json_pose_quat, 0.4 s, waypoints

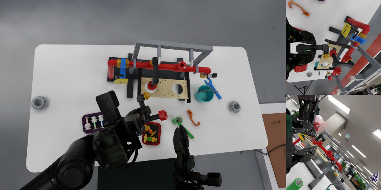R 334 -63 190, 96 13 26, 28 -67 -68, 32. L 413 78 212, 49 -46 -74, 13 -81 58, 18. Camera 306 191 850, 24 -17 -95, -7 -98 16
{"right": {"position": [0.334, -0.063, 0.190], "rotation": [0.354, -0.576, 0.194, -0.711], "gripper": 0.032}, "left": {"position": [0.413, 0.078, 0.212], "rotation": [0.280, 0.924, 0.137, 0.223], "gripper": 0.018}}

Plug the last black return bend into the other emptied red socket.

{"right": {"position": [0.333, -0.063, 0.189], "rotation": [0.354, -0.577, 0.193, -0.710], "gripper": 0.033}, "left": {"position": [0.411, -0.011, 0.188], "rotation": [0.349, 0.894, 0.175, 0.219], "gripper": 0.000}}
